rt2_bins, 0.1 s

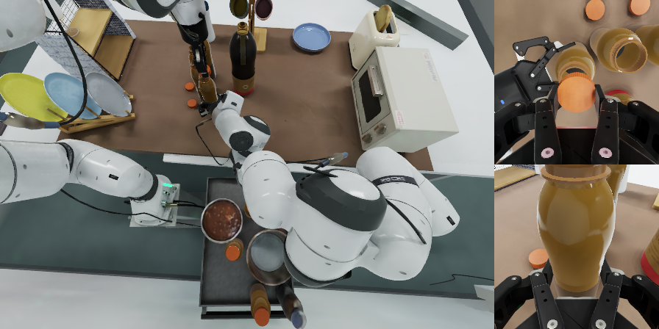R 369 179 84, 77 47 -43, 52 -85 1, 61. L 371 171 228, 0 -1 -100, 98 18 0, 42. Camera -119 -9 702, 32 2 -95, 7 -100 0

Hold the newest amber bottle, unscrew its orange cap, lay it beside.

0 128 128 128 128 128 128 197 128 128 128 128 128 128 250
